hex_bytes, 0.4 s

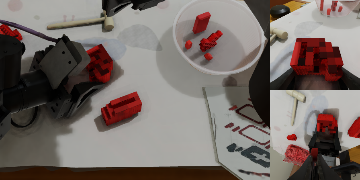R -14 542 395, -39 92 -5, 53 17 -83, 6. L -54 685 355, 77 41 49, 53 0 -85, 55. Camera 699, 4 90 43, 100 -4 0

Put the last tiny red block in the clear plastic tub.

9E19317B676C8DE82CFFF7D4802810800800800D4D
